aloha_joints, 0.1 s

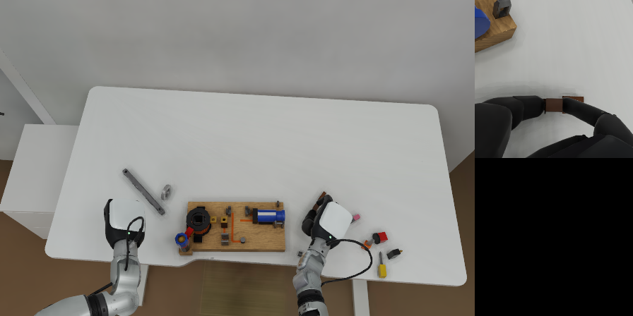R joints -11 -13 11 34 -34 22 -27, 422 -262 39, 65 10 -75, 68 -53 51, 17, tips -11 95 189, -10 128 191, -17 98 120, -37 101 116, -58 103 121. L joints -70 90 -106 -49 39 70 -26, 335 250 168, 34 36 -87, 94 -17 29, 48, tips -6 72 201, -4 135 206, 5 92 124, 26 97 121, 46 101 126. Camera -3 -30 1193, 45 0 -89, 0 -100 0
[-1.220, 1.575, -1.843, -0.859, 0.680, 1.220, -0.458, 0.47, -0.006, 0.072, 0.201, -0.004, 0.135, 0.206, 0.005, 0.092, 0.124, 0.026, 0.097, 0.121, 0.046, 0.101, 0.126, -0.186, -0.227, 0.195, 0.599, -0.590, 0.382, -0.464, 0.18, -0.011, 0.095, 0.189, -0.010, 0.128, 0.191, -0.017, 0.098, 0.120, -0.037, 0.101, 0.116, -0.058, 0.103, 0.121]

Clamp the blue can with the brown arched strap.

[-1.220, 1.575, -1.843, -0.859, 0.680, 1.220, -0.458, 0.52, -0.006, 0.073, 0.201, -0.004, 0.135, 0.206, 0.005, 0.092, 0.124, 0.026, 0.097, 0.121, 0.046, 0.101, 0.126, -0.172, -0.233, 0.198, 0.539, -0.596, 0.419, -0.433, 0.00, -0.011, 0.095, 0.189, -0.010, 0.128, 0.191, -0.017, 0.098, 0.120, -0.037, 0.101, 0.116, -0.058, 0.103, 0.121]
